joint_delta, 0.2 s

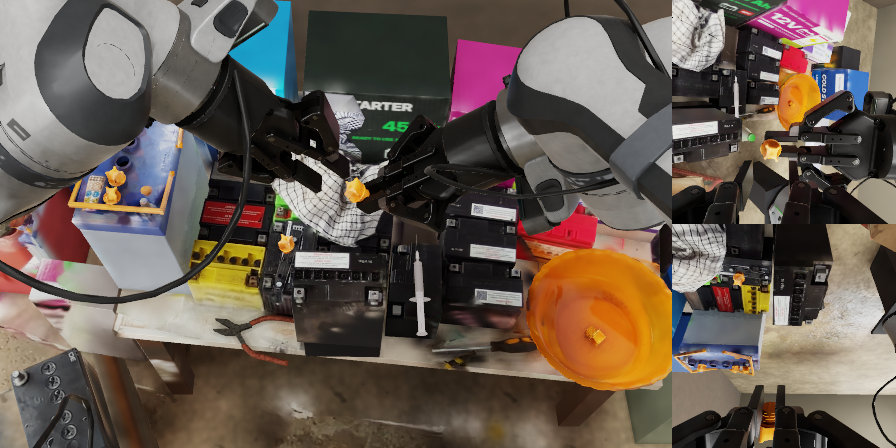R joints -1 -17 20 -135 64 119 74, 432 -23 367, 0 76 -65, -100 0 0, 14. L joints 11 -19 -28 -125 -52 111 0, 430 25 421, -2 -65 -76, 2 -76 65, 34. Camera 11 10 1049, 49 1 -87, 0 -100 -1

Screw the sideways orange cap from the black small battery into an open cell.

R500500500500500500500486 L500493497488497513505501
